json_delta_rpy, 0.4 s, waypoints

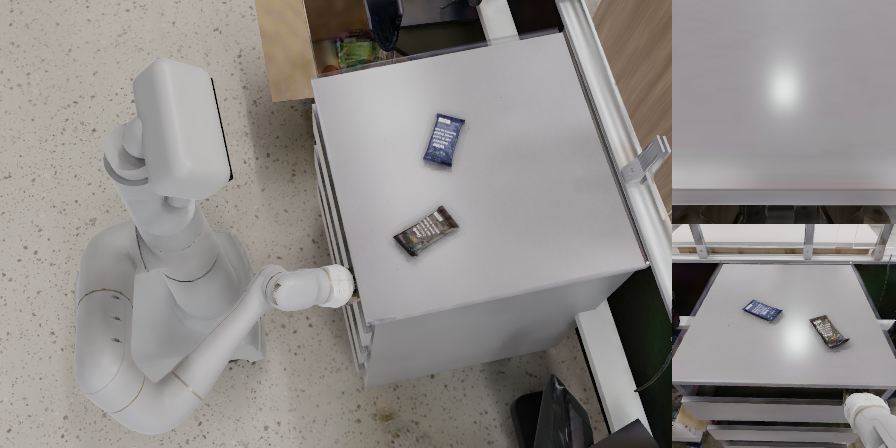R 421 -210 -100, 84 -2 -54, -2 -100 0, 0. Camera 216 -677 1769, 8 32 -94, 97 -23 0

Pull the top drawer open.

{"arm": {"position": {"x": -1.6, "y": -2.5, "z": -4.2}, "rotation": {"roll": 0.0, "pitch": 0.6, "yaw": -0.3}}}
